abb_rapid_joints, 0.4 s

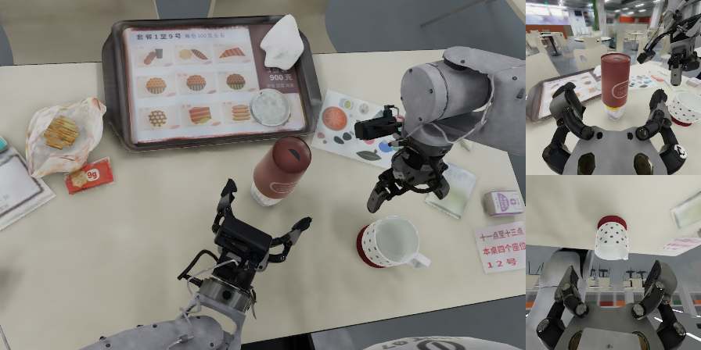R joints 11 -56 -28 -88 22 38 85, 324 -190 141, -42 -9 -90, 22 -98 0, 120. L joints 59 -43 3 -111 37 44 43, 335 53 185, 87 -50 6, -50 -87 3, 120. Camera 181 200 838, 27 -20 -94, -10 -98 18
T_ROB_R: MoveAbsJ [11.3,-56.0,-27.5,-88.2,22.2,38.2,84.7], vmax, fine, tool0;
T_ROB_R: g_MoveTo 119.8;
T_ROB_L: MoveAbsJ [58.6,-43.4,2.9,-111.1,36.7,44.4,42.5], vmax, fine, tool0;
T_ROB_L: g_MoveTo 119.9;

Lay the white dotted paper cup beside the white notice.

T_ROB_R: MoveAbsJ [12.6,-57.4,-31.7,-87.9,27.7,38.1,82.8], vmax, fine, tool0;
T_ROB_R: g_MoveTo 120.2;
T_ROB_L: MoveAbsJ [60.2,-41.7,-0.3,-115.1,41.3,45.4,36.9], vmax, fine, tool0;
T_ROB_L: g_MoveTo 120.2;
